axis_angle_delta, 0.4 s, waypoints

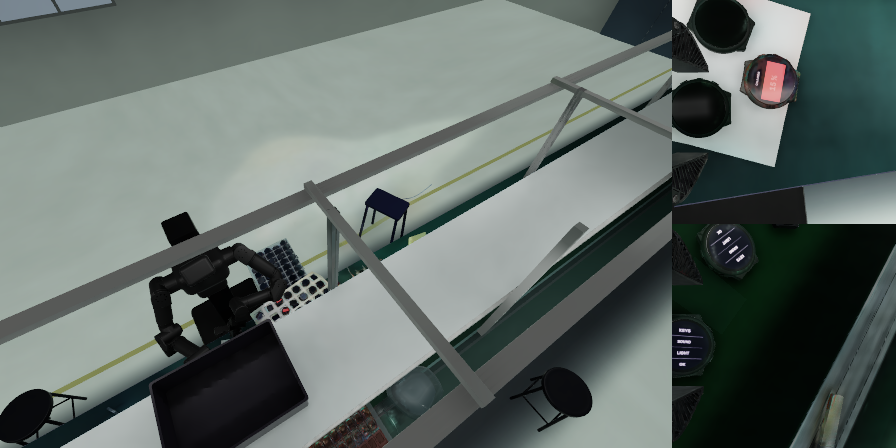R 526 -111 36, 46 33 -82, 58 -81 0, 79. L 242 -33 46, -3 -34 -94, -100 9 0, 65. Camera 1167 133 2054, -53 34 -78, 54 84 0

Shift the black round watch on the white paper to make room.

right rotation: -0.64 -0.72 -0.27 0.1; gripper: 7.8
left position: 0.4 -0.4 -1.8; rotation: 0.28 0.00 0.96 0.6; gripper: 6.4
